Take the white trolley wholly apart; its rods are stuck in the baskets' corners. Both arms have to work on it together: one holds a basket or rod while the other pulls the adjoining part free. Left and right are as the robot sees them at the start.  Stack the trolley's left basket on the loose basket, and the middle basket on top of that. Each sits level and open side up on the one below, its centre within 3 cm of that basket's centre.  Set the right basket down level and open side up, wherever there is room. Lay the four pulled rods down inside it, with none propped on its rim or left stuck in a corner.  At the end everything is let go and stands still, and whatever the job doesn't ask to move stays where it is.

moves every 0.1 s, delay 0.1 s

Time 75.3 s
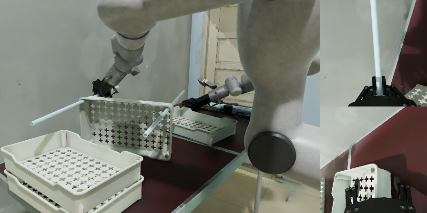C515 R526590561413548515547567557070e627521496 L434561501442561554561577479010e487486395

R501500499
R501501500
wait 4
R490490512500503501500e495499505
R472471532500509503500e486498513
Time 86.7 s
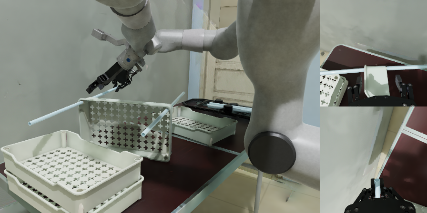C515 R447560536452586515582550474009e557505506 L440547476426564522529501596070e482474389

hold
L500502500e500501500
L497507497e500503499
L495509496e499504498
L496505496e499503498
L497502498
L498501498
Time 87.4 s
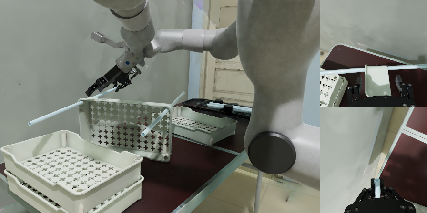C515 R447560536452586515582550474009e557505506 L440549475426564522529501596070e482475388

hold
hold
hold
hold
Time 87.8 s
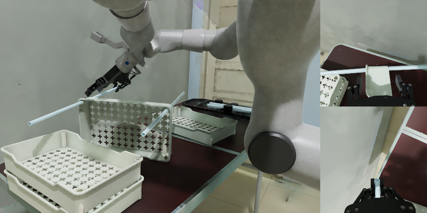C515 R447560536452586515582550474009e557505506 L439549475426564522529501596070e482476389

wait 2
L497509501e502505503
L490526503e506514508
L489530503e507517510
L495517500e504510506
L499504500
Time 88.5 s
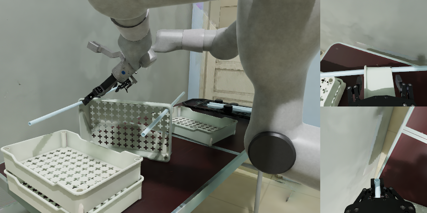C515 R447560536452586515582550474009e557505506 L436557475427564522529501596070e483479390

hold
hold
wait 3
L499500501500499500460
L499500501500499500460
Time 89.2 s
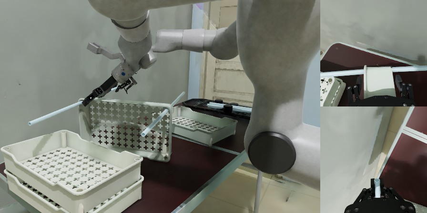C515 R447560536452586515582550474009e557505506 L436558476426564522529501596064e483480390

L500501500500500499460
L501501500500500499460e499507496
L501501500500500500460e499507496
L501501500500500500460
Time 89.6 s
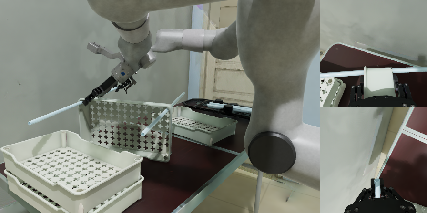C515 R447560536452586515582550474009e557505506 L436557476426564521529501596057e483481390

hold
hold
R503500513e500496503
R511500538e502488509
R516499547e503486511
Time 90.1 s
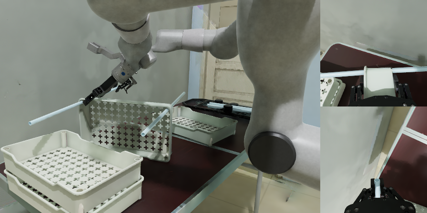C515 R448561540451586514583550475009e557503507 L436558476426564522529501596057e483481390

R511498531e502492507
R501498507
hold
R499499498
